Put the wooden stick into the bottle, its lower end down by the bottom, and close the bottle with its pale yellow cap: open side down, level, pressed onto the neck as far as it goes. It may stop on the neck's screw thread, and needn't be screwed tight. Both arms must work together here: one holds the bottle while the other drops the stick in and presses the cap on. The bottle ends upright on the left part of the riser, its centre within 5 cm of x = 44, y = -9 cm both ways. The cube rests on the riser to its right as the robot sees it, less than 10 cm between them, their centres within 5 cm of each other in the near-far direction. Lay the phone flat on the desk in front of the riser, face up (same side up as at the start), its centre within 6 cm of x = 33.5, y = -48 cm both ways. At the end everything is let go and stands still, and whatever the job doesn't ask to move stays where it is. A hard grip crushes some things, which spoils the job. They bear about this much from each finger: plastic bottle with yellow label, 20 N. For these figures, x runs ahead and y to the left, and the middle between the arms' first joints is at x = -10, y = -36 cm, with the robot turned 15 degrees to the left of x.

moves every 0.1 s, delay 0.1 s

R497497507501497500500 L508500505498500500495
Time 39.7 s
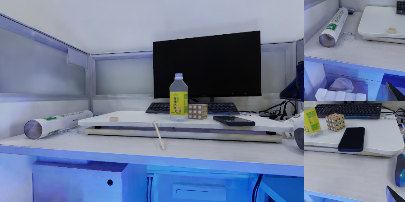C501 R562502320495522598600508503088 L418500317502523597600494499088

R494494515501494500500 L515501511496499500495
R488485524505490501500 L521496517496497500490
R485477530507488501500 L524491522497496499490
R484470533510486501500 L525491524497495499490
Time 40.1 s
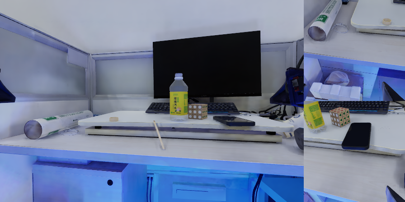C501 R560504326487526596599509510088 L426503321504532595600495497078

R485471533510486500500 L526492524497495498490
R484476531509486500500 L527494524496496498490
R484479531508486500500 L528496523496496498490
R489483521507490500500 L517496515498497499490
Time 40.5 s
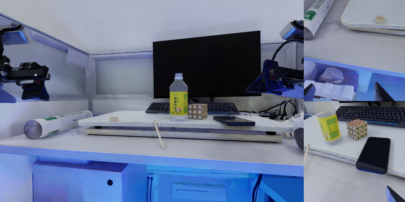C501 R555499337471521594596510527088 L437503329501540591600495501063

R490487519507490500500 L517499515497497499490
R489491523506489500500 L523502519494497499490
R487490526507487500500 L529505521492497499490
R490490517506490500500 L517504513495497500490
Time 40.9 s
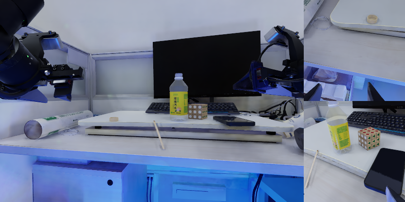C501 R551497346459516590591510540088 L447503337500547588600495503048

R490491517505490500500 L517505513495497500490
R489493522505488500500 L522505517493497500490
R487494526505487501500 L528506520492498500493
R490494516505490500500 L517505512494498500500
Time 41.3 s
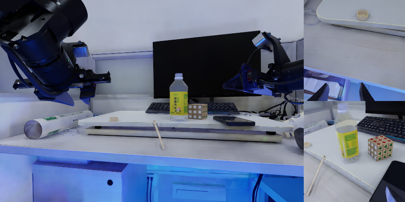C501 R547496354448513584585509552088 L456506343498554584600495506034

R490494516505490500500 L517505512494498501500
R489495521505488500500 L523506517493497501500
R488495525505487501500 L528507520491497500500
R491495516504491500500 L516505512494498501500
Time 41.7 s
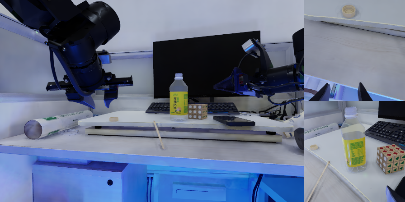C501 R543496362437509577577508563088 L466508350497562579600495508032

R491495516504491500500 L516505511494498501500
R489496521504488500500 L524507515492498500500
R487497524504486501500 L529508518491498500500
R490497514503490500500 L518506510493499500500
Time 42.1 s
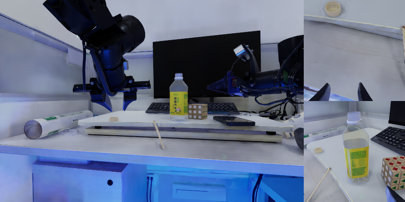C501 R540496370427506569569505572088 L475510357495568573599496511032

R490497514503490500500 L517506510493499501500
R488497520503488501500 L523506516492499501500
R487499524502487501500 L529508518490499500500
R490499514501491500500 L518506509493499501500
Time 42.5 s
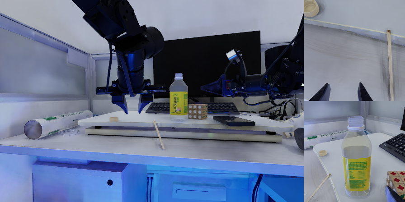C501 R537496378419503558558503581088 L484513364494575566599497512032

R491498512501491500500 L515505507493499501500
R491498515502491501500 L517504510493499501500
R491499515502491501500 L518505510493499501500
R492498511501492500500 L513505506494499501500
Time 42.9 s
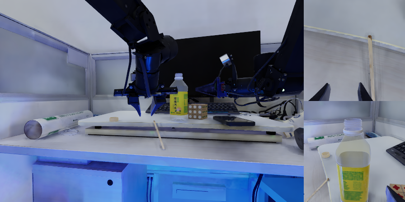C501 R534496384413501549549501587088 L492515369493580560599498514032

R493496509502493500500 L510503505495499501500
R495498506501495500500 L507501503497499501500
R496499504501496500500 L505501502497500501500
R496497504501497500500 L505500502
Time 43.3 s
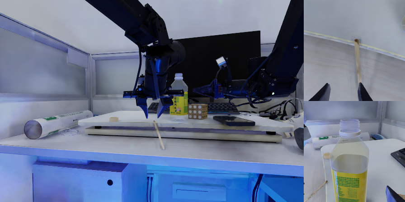C501 R532497387410500543543500590088 L496517372492583556599499515032

R496497505500497501500 L505500502497500500500
R496497505500497501500 L504500502
R496497504500497500500 L504501501497499501500
R496496504501496500500 L504500502
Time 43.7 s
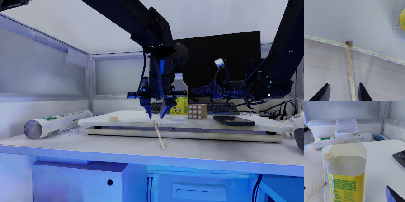C501 R531497389409500541541500591088 L499518373493584554599499515032

R497497502501497500500
R498499500 L500499498
R498497500 L499497498
R498497500 L499497499
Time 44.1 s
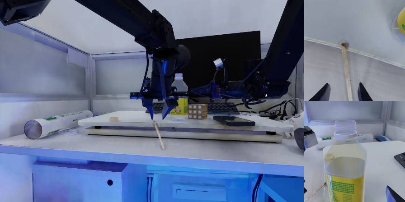C501 R531497390408500538538500592088 L500519374492585552599500516032

R498496500 L499498498
R499496500 L499498498
R499497500 L499498499
R500498500 L499497500
L499498500
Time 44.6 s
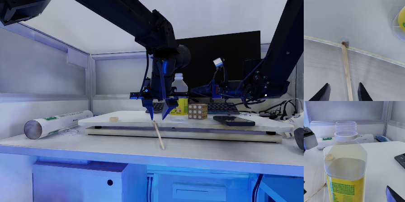C501 R530496390408499538538499592088 L500519374491585552599501515032

L500497500
L500498500
L500498500
L500498501
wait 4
R493499503 L500503503501498500500
R487499505 L499508506503497501500
R481500507 L498515510504496501500
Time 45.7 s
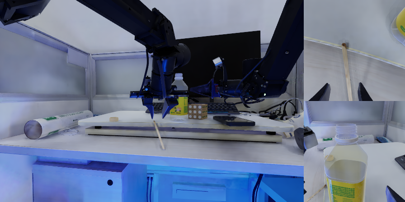C501 R529495390407499537537499593088 L500518374491584553599500517032

R482503509 L498520511503497501500
R485504509 L498519510502497501500
R488504508 L497515509502498501500
R490504507 L498512507502498501500
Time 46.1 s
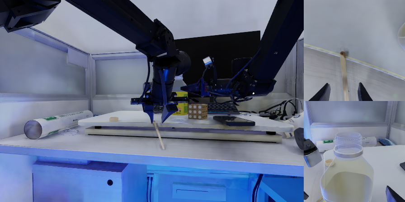C501 R522494392407499536536499593088 L500522377489582556598500520032

R494504505 L498509505
R495504504 L498510504
R494504505 L497510505
R493504505 L497511506
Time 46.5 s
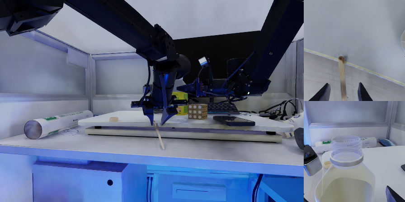C501 R519494394407499537537499593088 L500524379489581557598499521032

R492504505 L497511506
R495504504 L498510505
R497504503 L499508503
R500504503 L499506502
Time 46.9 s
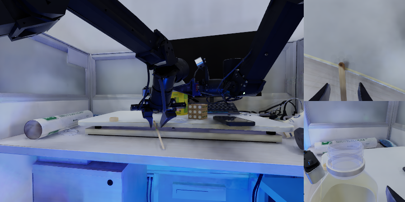C501 R517494395407499536536499593088 L499526380488581557598499522032

R500504502 L499505501
R500504502 L499505501
R500504502 L499505501
R500503501 L499505501
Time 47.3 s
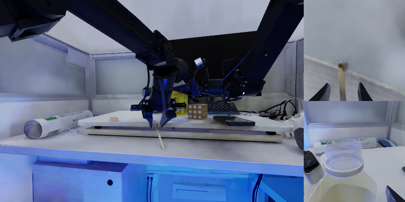C501 R517495395407499537537499593088 L499527380488581557598499521032

L500503501
hold
hold
hold
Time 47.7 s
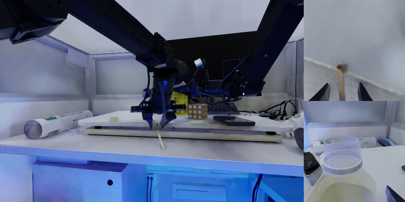C501 R517495395407499537537499593088 L499528381488581557598500521032

hold
R500501500500500500495 L500500499500500501495
R500501500500500500495 L499500499500500501495
R500500500500500500490 L499500499500500501490
R500500500500500500490 L500500499500500500490
R500500500500500500490 L500500499500500500490
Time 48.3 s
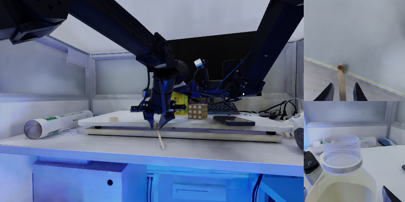C501 R517496395407499537537500593078 L499528381487581557598500521022

R500500500500500500490 L500500500500500500490
R500500500500500500490 L501499500501500500492
R500500500500500500490 L501499500501500500494
R500500500500500500490 L501498500500500499495
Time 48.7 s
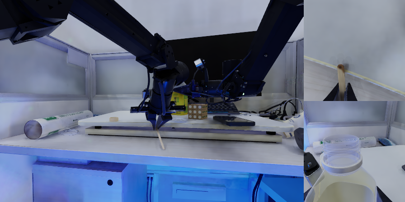C501 R517496395407499537537500593063 L498528381487581557598501521007

R500500500500500500490 L501498501500500499495
R500500500500500500495 L501498501
R500500500500500500495
R500500500500500500495 L500500499499500500505
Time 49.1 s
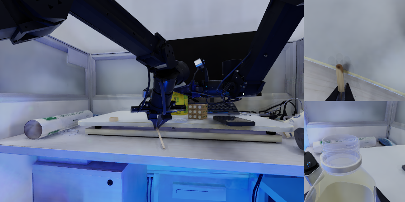C501 R517496395407499537537500593061 L499528381487581557598501521004

R500500500500500500505 L499492497
L498484494
L497471492503502499500
L498461493507505498500
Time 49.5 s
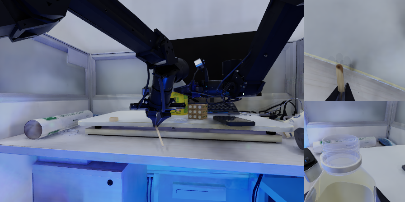C501 R517496395407499537537500593061 L498526380486582556598502521004

L500465497508505497500
L500465500511507497500
L498464501513509497500
L500468503512508497500
